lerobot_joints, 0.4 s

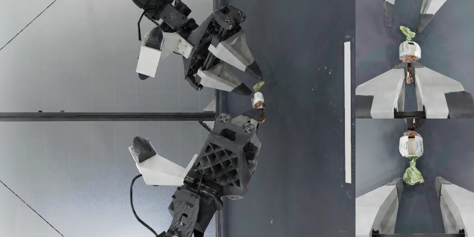R joints -45 28 24 -107 -48 41, 185 -52 34, -36 67 -65, 81 56 13, 33. L joints 11 20 37 -35 -23 7, 135 11 46, 38 -70 -60, -77 -60 21, 5. Camera -300 1 232, 99 1 -17, -17 1 -99
{"right_j1.pos": -45.5, "right_j2.pos": 27.8, "right_j3.pos": 23.8, "right_j4.pos": -107.0, "right_j5.pos": -48.4, "right_j6.pos": 40.9, "right_grip.pos": 53, "left_j1.pos": 10.9, "left_j2.pos": 19.6, "left_j3.pos": 37.2, "left_j4.pos": -34.9, "left_j5.pos": -23.5, "left_j6.pos": 7.4, "left_grip.pos": 7}

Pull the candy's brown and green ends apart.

{"right_j1.pos": -38.7, "right_j2.pos": 26.3, "right_j3.pos": 15.5, "right_j4.pos": -125.8, "right_j5.pos": -48.6, "right_j6.pos": 68.3, "right_grip.pos": 55, "left_j1.pos": 12.1, "left_j2.pos": 22.4, "left_j3.pos": 37.4, "left_j4.pos": -28.1, "left_j5.pos": -24.8, "left_j6.pos": 0.3, "left_grip.pos": 1}
